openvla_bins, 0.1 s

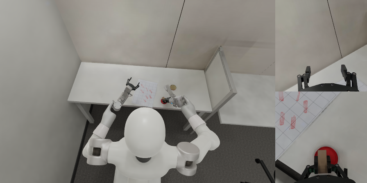R 253 78 1406, -30 -1 95, 87 -40 27, 17. L -26 -83 1227, 50 -77 38, 84 54 -1, 71. Camera 1286, 2 -52 -85

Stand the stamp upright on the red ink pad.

129 129 130 128 128 128 15 128 128 128 128 128 128 255
